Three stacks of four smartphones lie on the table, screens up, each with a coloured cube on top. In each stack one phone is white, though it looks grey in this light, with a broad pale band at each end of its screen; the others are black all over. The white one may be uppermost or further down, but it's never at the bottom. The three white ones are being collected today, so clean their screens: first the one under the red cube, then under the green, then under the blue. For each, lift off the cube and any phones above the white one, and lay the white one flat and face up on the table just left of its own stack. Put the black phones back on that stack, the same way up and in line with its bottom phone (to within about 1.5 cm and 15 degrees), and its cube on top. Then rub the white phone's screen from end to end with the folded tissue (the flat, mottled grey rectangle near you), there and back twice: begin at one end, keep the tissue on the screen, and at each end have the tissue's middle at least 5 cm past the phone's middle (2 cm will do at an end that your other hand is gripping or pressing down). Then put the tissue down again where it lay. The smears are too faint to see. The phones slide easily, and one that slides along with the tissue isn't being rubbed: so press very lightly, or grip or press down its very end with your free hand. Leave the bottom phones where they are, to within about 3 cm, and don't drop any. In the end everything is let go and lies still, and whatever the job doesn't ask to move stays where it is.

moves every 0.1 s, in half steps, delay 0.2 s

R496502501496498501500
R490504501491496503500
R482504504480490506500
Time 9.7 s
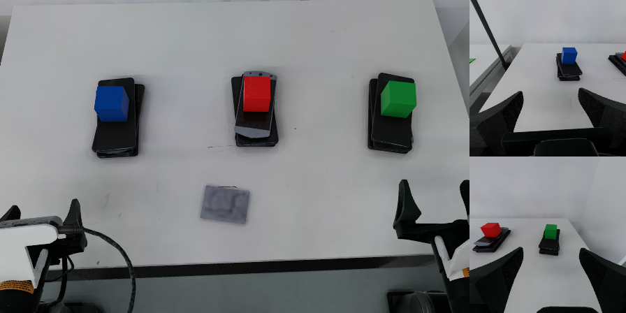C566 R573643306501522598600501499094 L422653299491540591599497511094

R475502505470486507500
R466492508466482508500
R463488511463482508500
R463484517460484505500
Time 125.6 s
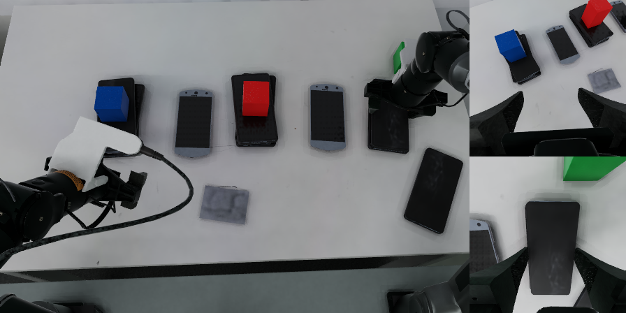C566 R576675355502599513599500485082 L449652314519583553594501465093

R501508496
R501508496
R501488490497502500500
R504468484497504500500
R514466458500510500507
R524470437503514500507
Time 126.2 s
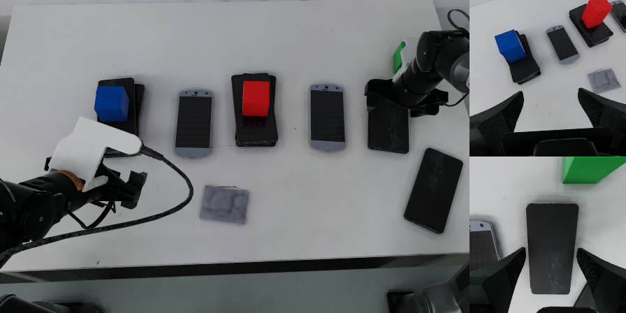C566 R576674355502599513599500485086 L449652314519583553594501465093

R530482425504518499500
R536488425504518499500
R537490427506518497500
R537492427506518497500
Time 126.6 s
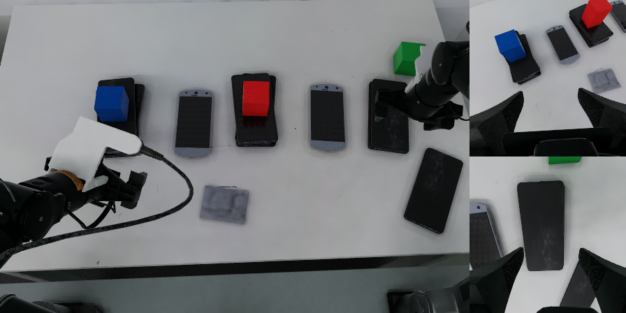C566 R579669345503599514598500478093 L449652314519583553594501465093

R536496425506518497500
R536498425504518499500
R534498430504516499500
R526502452501512499500
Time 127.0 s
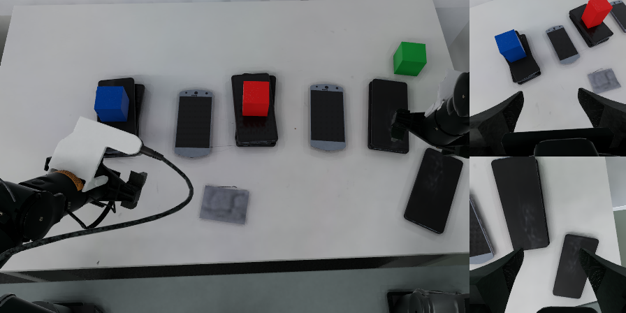C566 R583667333505599516595500469093 L449652314519583553594501465093

R521504462501510499500
R520506466501508499500
R520506466501508499500
R519506470499506499500
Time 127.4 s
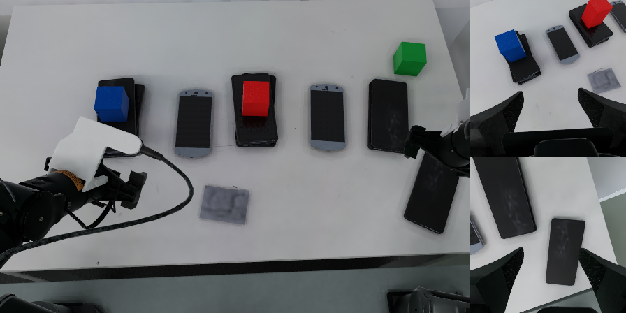C566 R587666324507598518593501462093 L449652314519583553594501465093

R516506476499504499500
R514508480
R511510480496502499500
R510510482496502499500
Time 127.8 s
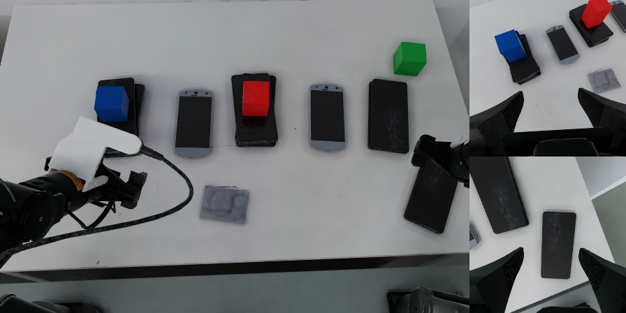C566 R589665318508598520591501458093 L449652314519583553594501465093

R510510482496504499500
R510512482
R510512487
R507512493
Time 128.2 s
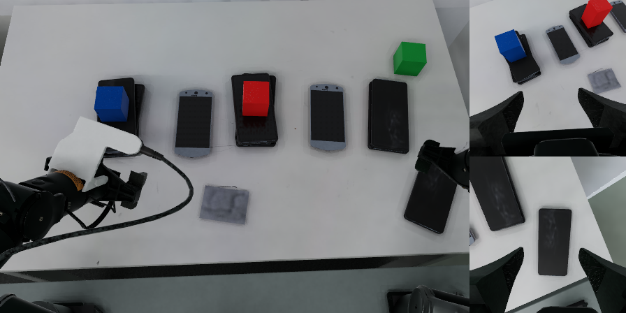C566 R590664316509597521590501456093 L449652314519583553594501465093

R506512494
R504514496
R504514496
R504514496
R504512496
R503510497
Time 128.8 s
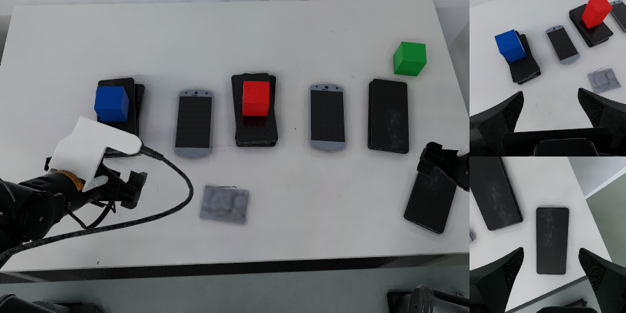C566 R591664315510597520589501455093 L449652314519583553594501465093

R501506499
hold
hold
hold
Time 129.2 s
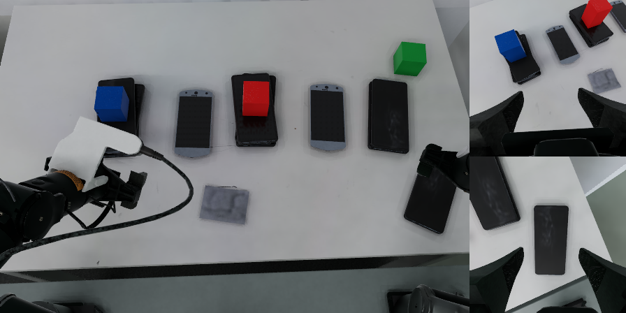C566 R591665314509598518589500455093 L449652314519583553594501465093

hold
R503520506497500503500
R504536510493500504500
R506540514493500504500
R503536511496502504500
R500528508
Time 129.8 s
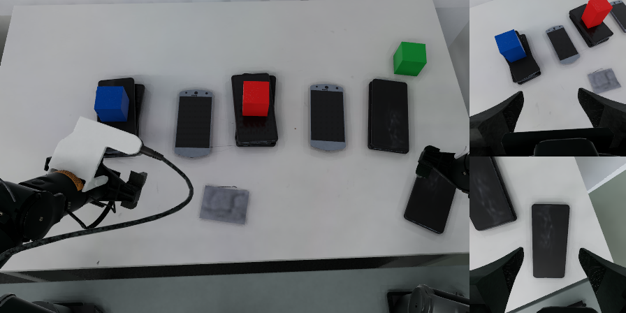C566 R592669314508599515590499456093 L449652314519583553594501465093

R499522504500502503500
R497518503
R497516503
R497512503
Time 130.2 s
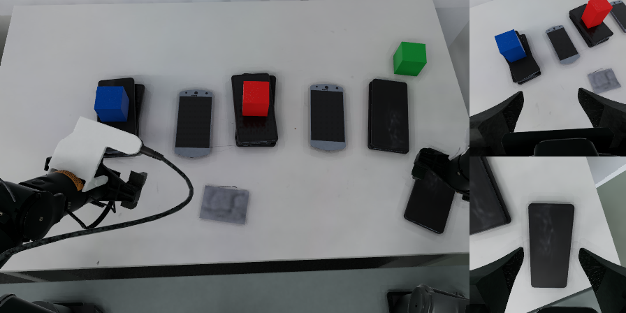C566 R592674315507599513590499456093 L449652314519583553594501465093

R499512501
R497514500
R497512500
R499506501
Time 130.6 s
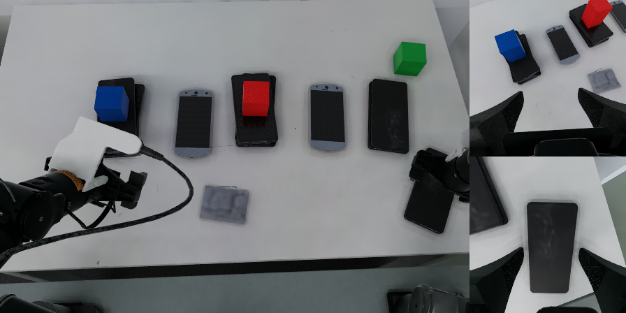C566 R592677316507599513590499456093 L449652314519583553594501465093

hold
R499498501500502503495
R499498501500502503495
R499496501501502501490
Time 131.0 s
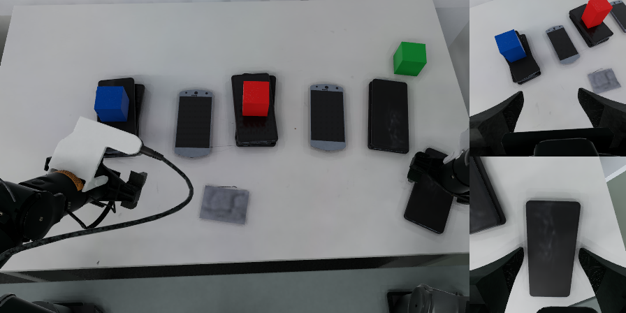C566 R592678315507599513590500456092 L449652314519583553594501465093

R499496501501502501490
R499496501500502500490
R499496501500502500490
R499496501500502500490
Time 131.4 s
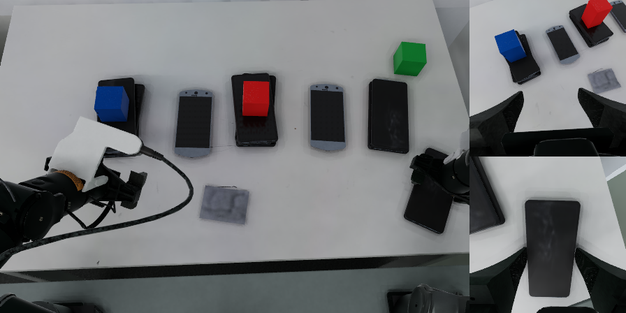C566 R592679315506599512590500456079 L449652314519583553594501465093

R499496501500500500490
R499498501500500500495
R499498501500500500495
R499498501500500500495
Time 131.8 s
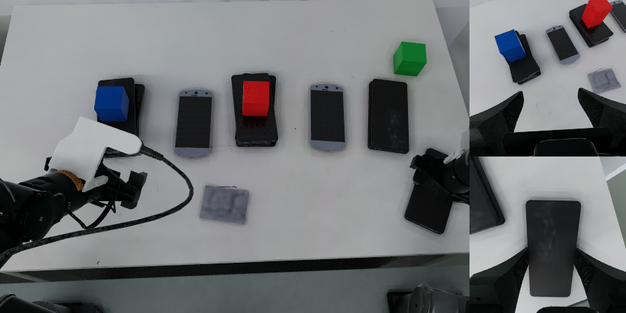C566 R592678315506599512590500456073 L449652314519583553594501465093

R500498500500500500505
hold
hold
R500478503501498499500
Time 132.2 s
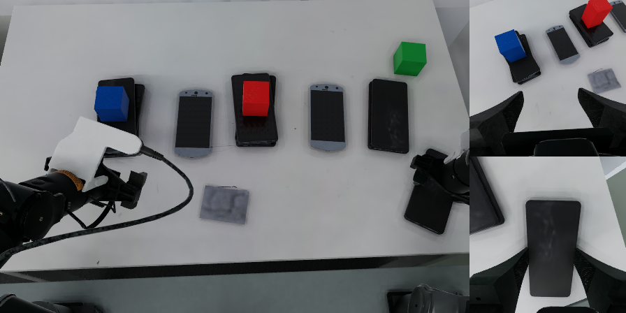C566 R592678315506599512589500455073 L449652314519583553594501465093

R500460503501496499500
R490442527500488500500
R480436548500482500500
R468452568500480500500
R466474576500482500500
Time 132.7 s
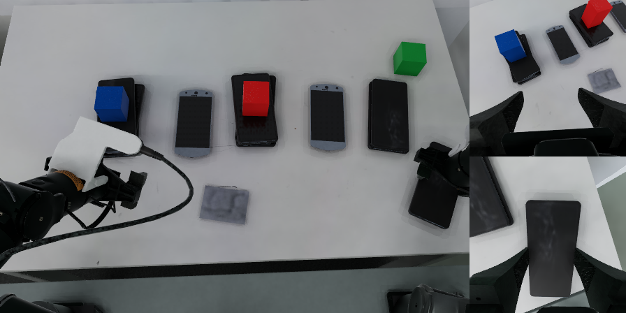C566 R592672318506599512590500457073 L449652314519583553594501465093

R470492566499484501500
R468496568499486501500
R467494572499486501500
R470494569500486500500
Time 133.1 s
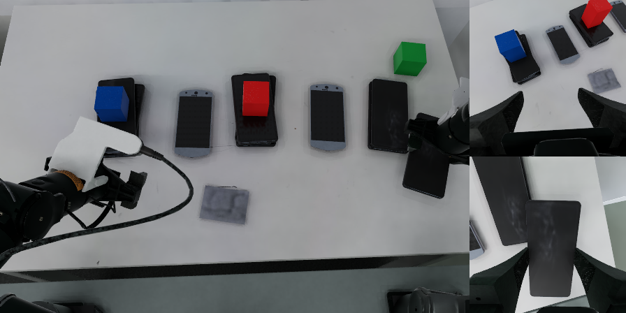C566 R587667330505599513594500467073 L449652314519583553594501465093

R471492571500486500500
R470490572500486500500
R471488568501486499500
R474496559503486500500
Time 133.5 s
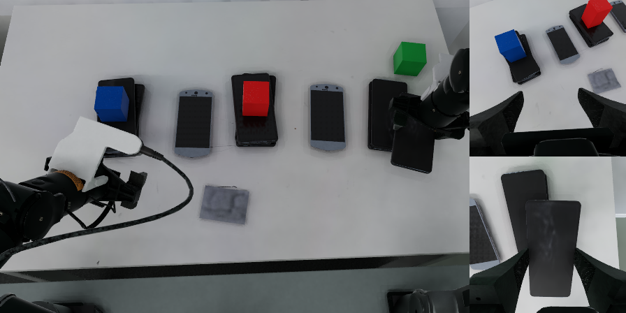C566 R582667342503599512597500474073 L449652314519583553594501465093

R478504549503486500500
R483506542503486500500
R486504537503488500500
R490496527503492500500
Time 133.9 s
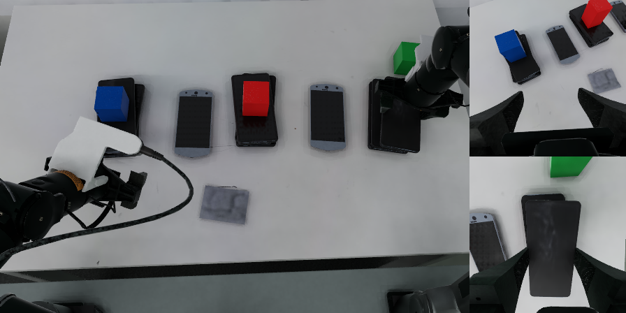C566 R578668351502599512598500480073 L449652314519583553594501465093

R494498514504494499500
R497500506
R499502504
R501504504506498500500
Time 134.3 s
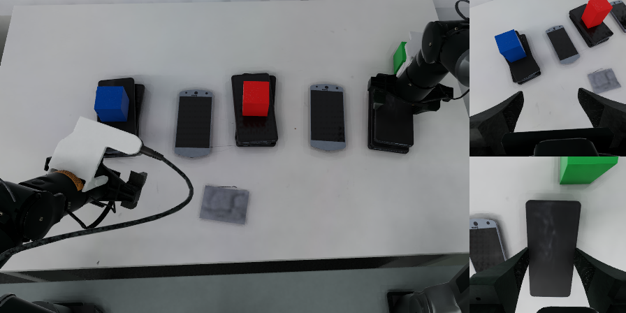C566 R576671355502599511599500484073 L449652314519583553594501465093

R503506506506498500500
R503506506507498499500
R501502504507498499500
R501496504506498500500
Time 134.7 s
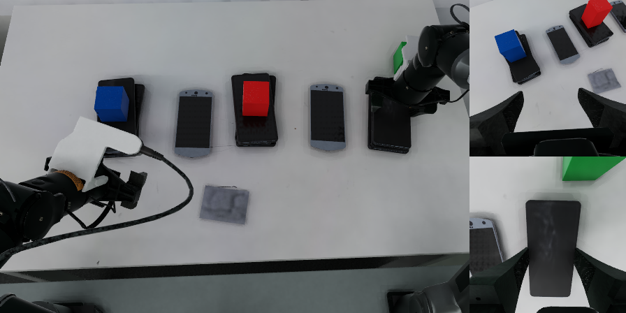C566 R576673355502599510599500484073 L449652314519583553594501465093

R503494503
R503494503
R501494501
R500494503
R501494501
R501494501
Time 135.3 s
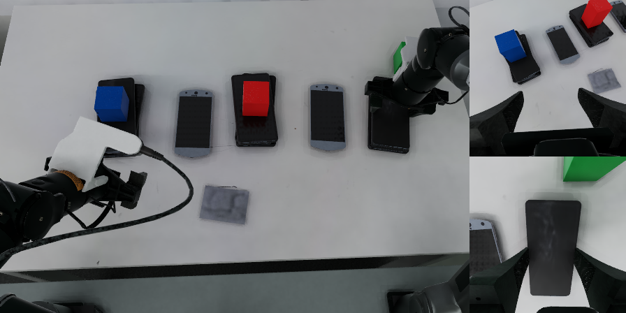C566 R576674355502599511599500484073 L449652314519583553594501465093

R501494501
R500494503
R500494503
R501496501
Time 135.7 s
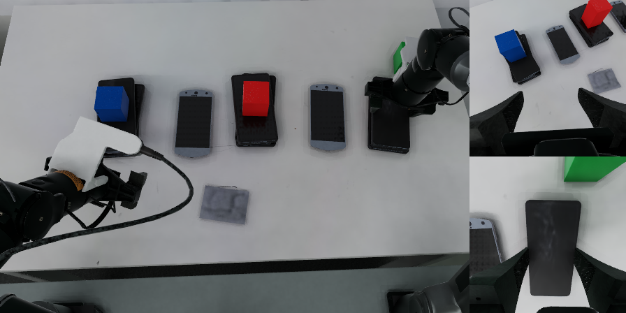C566 R576674355502599512599500486073 L449652314519583553594501465093

R501496501
R501496501
hold
hold
R501498501500500500514
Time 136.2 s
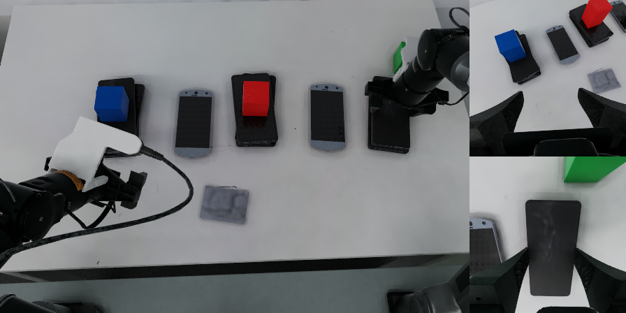C566 R576674355502599513599500486073 L449652314519583553594501465093

R500498500500500500514
R500500500500500500509
hold
hold
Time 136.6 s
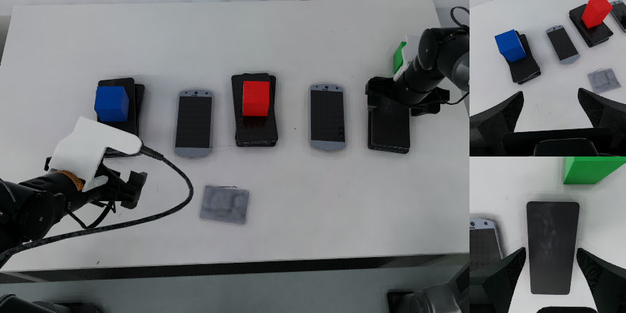C566 R576673355502599513599500486086 L449652314519583553594501465093

hold
R504482507501500499500
R507462513
R518454535506500497507
R528454551507500499507
R536460562509498497500
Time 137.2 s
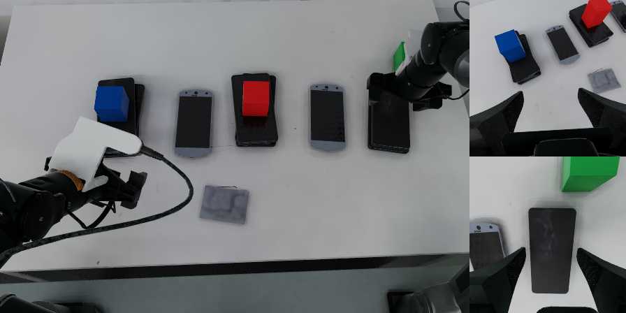C566 R576671357502599515599500485086 L449652314519583553594501465093

R527480541
R524484541503498497500
R527478550504498499500
R531474560507500499500
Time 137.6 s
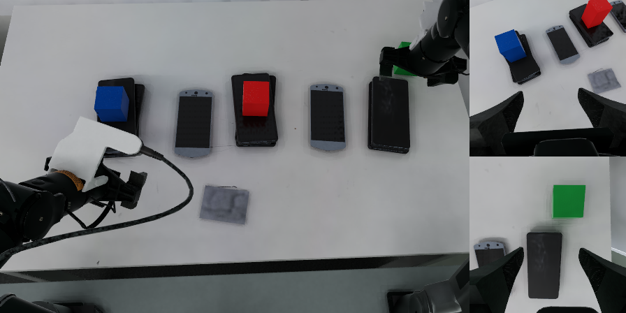C566 R581663367503598521599500486093 L449652314519583553594501465093

R527476547507500499500
R522484540507500499500
R518488535
R517488534504498499500
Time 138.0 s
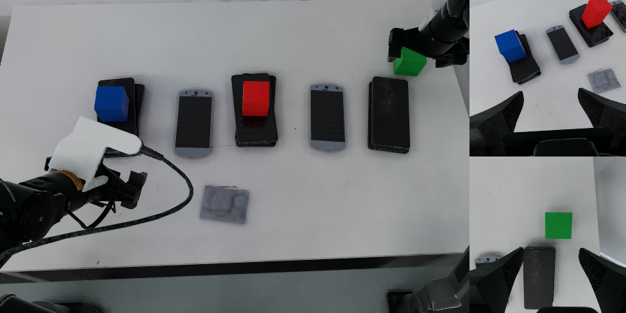C566 R586661376504597525599500486093 L449652314519583553594501465093

R514488528504498499500
R511488523
R508486520506500500500
R507486518
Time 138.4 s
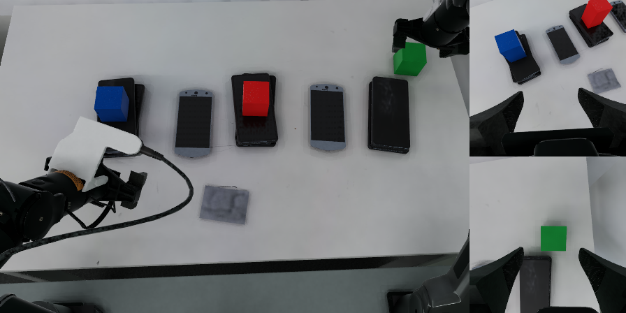C566 R588660381504596526599500487093 L449652314519583553594501465093

R507486518
R508486517506500500500
R506484514
R504484510
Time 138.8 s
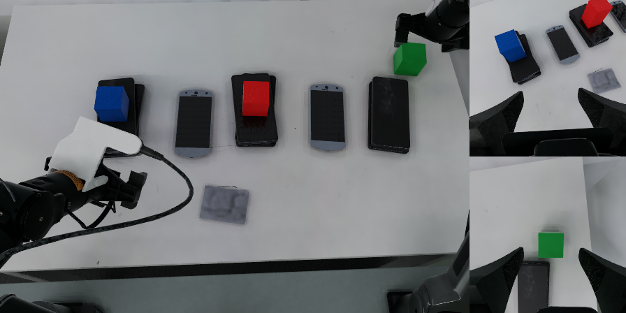C566 R590660385504596527599499487093 L449652314519583553594501465093

R501484507
R500486503
R500486503
R500486503
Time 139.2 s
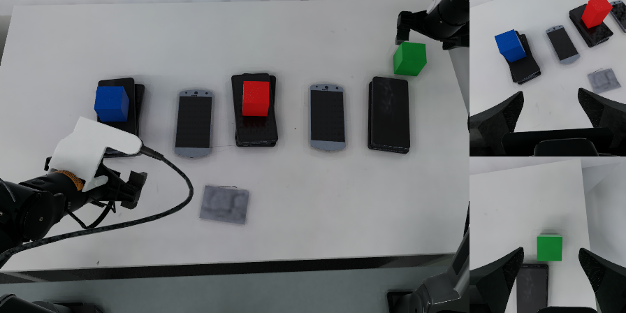C566 R591660386504596528599500487093 L449652314519583553594501465093

R500486503
R500488500
R500490500
R500492500
R500494500
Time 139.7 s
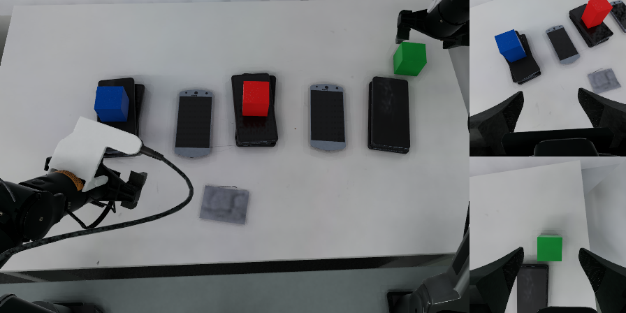C566 R591660386504596529599500487093 L449652314519583553594501465093

hold
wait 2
R497520503490500501495
R496538507482500501495
R496540504482500501490
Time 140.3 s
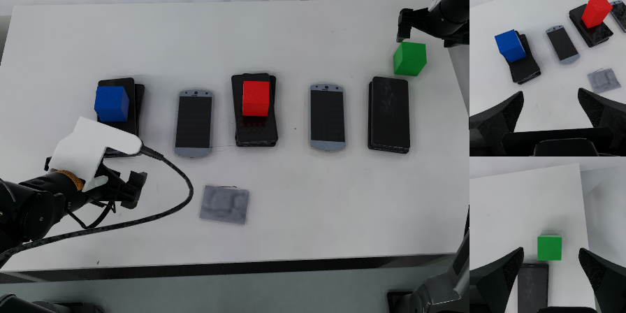C566 R591658387504596529599500487092 L449652314519583553594501465093

R494548497486498503490
R493544496493498501492
R493540499
R496538501
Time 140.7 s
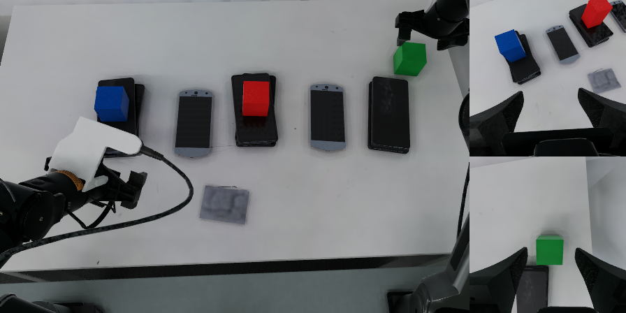C566 R591663387503597522599500487079 L449652314519583553594501465093

R496536501
R496532501
R494532500
R494532500
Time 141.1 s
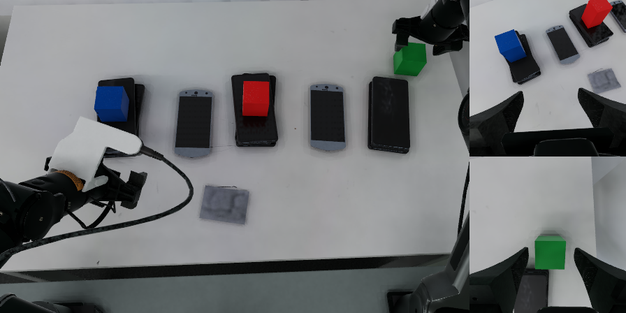C566 R591667387503598522599500487077 L449652314519583553594501465093

R494532500
R494526500497500500495
R494522500497500500495
R496516499497500500490
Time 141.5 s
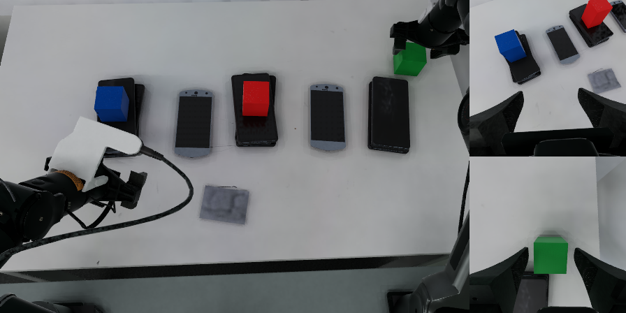C566 R591669387503598522599500487076 L449652314519583553594501465093

R494514500499500501490
R494512500499500501490
R494512500500500500490
R496512499499500499490
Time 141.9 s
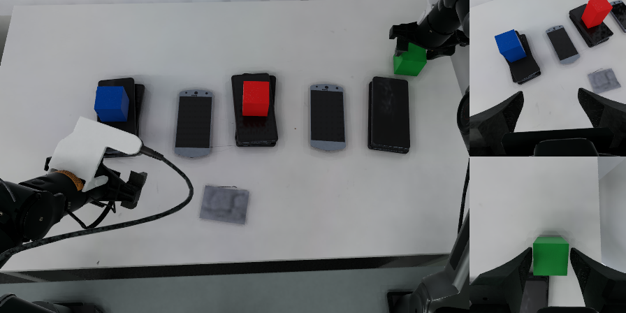C566 R591670387503598521599500487065 L449652314519583553594501465093

R497510500500500500490
R497504500500500500490
R500502500500500500490
R499502499500500500490
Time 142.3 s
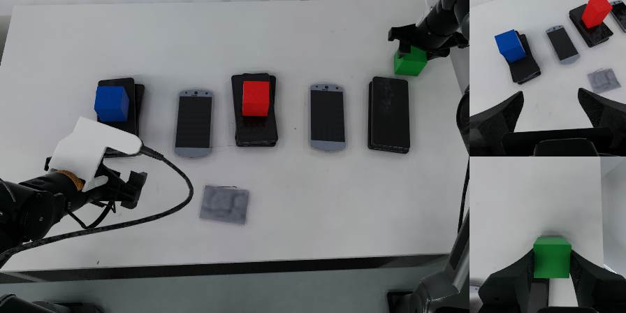C566 R591672387503598521599500487049 L449652314519583553594501465093

R499500499500500500495
R500500500500500500495
R500500500500500500495
R499500499500500500505
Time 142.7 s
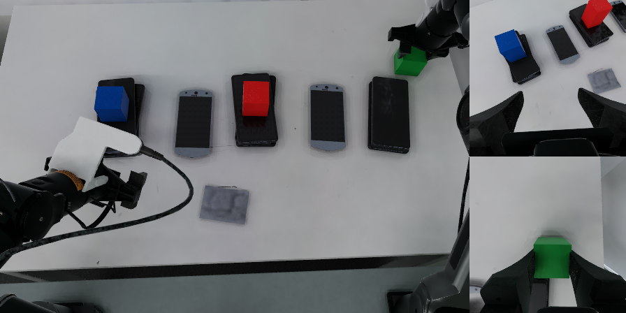C566 R591672387503598521599500487048 L449652314519583553594501465093

hold
hold
R499480499
R499458499
R487434476
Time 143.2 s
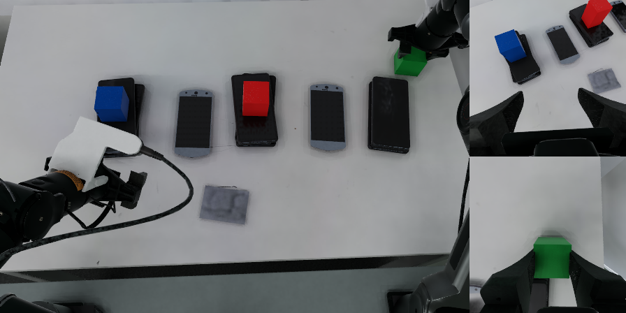C566 R591672387503598522599500487048 L449652314519583553594501465093

R480418455
R471434433
R467460423
R469484429
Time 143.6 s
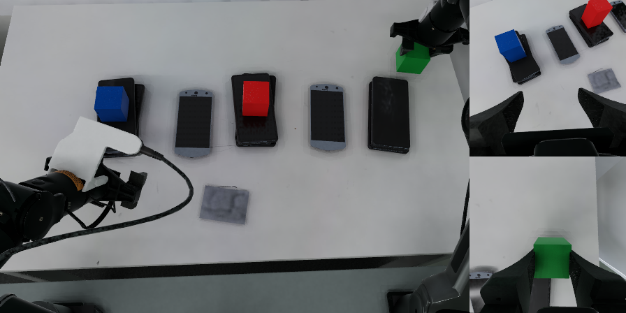C566 R589665384503598521599500487048 L449652314519583553594501465093

R471494433
R472496435
R474496436
R485496462
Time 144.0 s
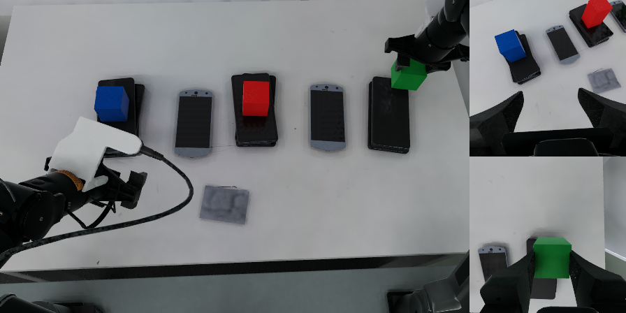C566 R582661369502598520599501487048 L449652314519583553594501465093

R490508470
R493516476
R493522473
R493520479
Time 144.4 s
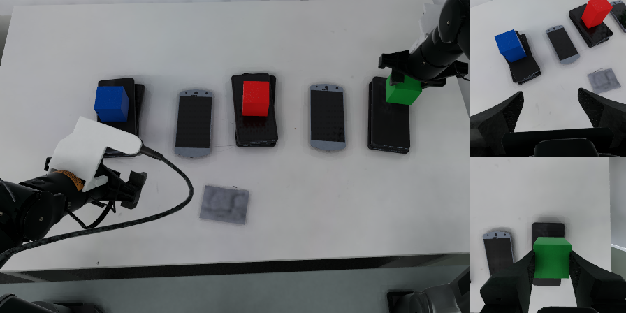C566 R578660361502598522599501487048 L449652314519583553594501465093

R494516483
R499514487
R499514490
R501512493
